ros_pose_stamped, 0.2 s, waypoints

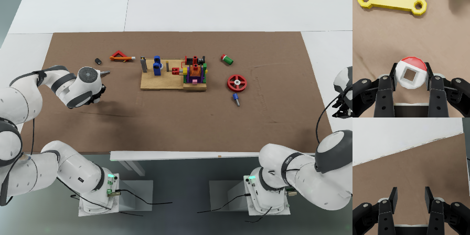R 269 -708 142, 0 -1 -100, -96 29 -1, 47. L 399 456 44, 23 29 -93, 74 -68 -3, 41. Camera -179 1 1049, 42 2 -91, 0 -100 -2
right_pose: {position: {x: 0.2686, y: -0.7082, z: 0.1417}, orientation: {x: 0.595, y: -0.804, z: 0.007, w: 0.002}}
right_gripper: {position: 0.0469}
left_pose: {position: {x: 0.3989, y: 0.4559, z: 0.0435}, orientation: {x: -0.901, y: -0.393, z: -0.164, w: 0.088}}
left_gripper: {position: 0.0408}

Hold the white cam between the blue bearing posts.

right_pose: {position: {x: 0.2687, y: -0.7089, z: 0.1409}, orientation: {x: 0.594, y: -0.805, z: 0.007, w: 0.003}}
left_pose: {position: {x: 0.3793, y: 0.4082, z: 0.0659}, orientation: {x: -0.923, y: -0.371, z: -0.084, w: 0.054}}
left_gripper: {position: 0.0004}
